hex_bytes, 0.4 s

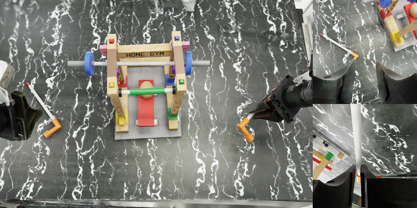R 278 685 230, -32 93 18, 63 35 -70, 9. L -258 555 188, 30 59 75, 95 -9 -31, 32. Camera 803, 2 94 34, 100 -2 0

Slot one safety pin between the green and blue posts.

68D6016F8A0376D8EDFFF800800800800800800A6E
